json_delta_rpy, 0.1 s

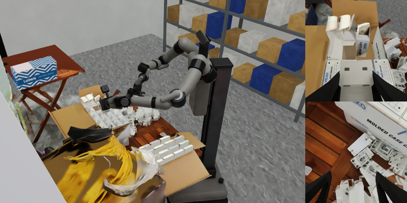R 427 6 244, 24 40 -89, 88 -48 2, 64. L 615 107 331, 39 -78 -49, -89 -45 1, 38. Camera 453 1586 1339, -8 -82 -56, -100 9 0

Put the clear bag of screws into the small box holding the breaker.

{"right": {"position": {"x": -14.5, "y": 3.8, "z": -9.2}, "rotation": {"roll": -1.5, "pitch": 1.2, "yaw": 2.4}, "grip": 0.72}, "left": {"position": {"x": 0.4, "y": 0.7, "z": 0.5}, "grip": 0.00}}
